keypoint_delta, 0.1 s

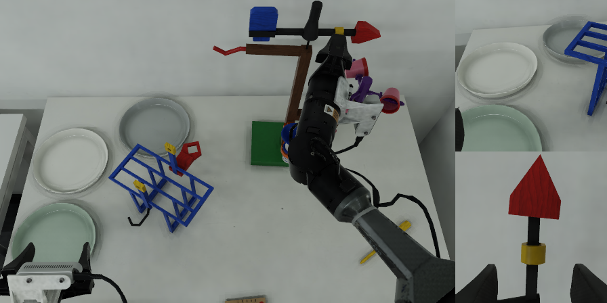R 181 516 491, 29 1 96, 2 100 -1, 44. L -297 704 202, -4 36 93, 100 6 2, 88. Camera 912, 0 87 50, 100 0 0

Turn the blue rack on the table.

R517508487480502507491510502 L505489511517509491508509504
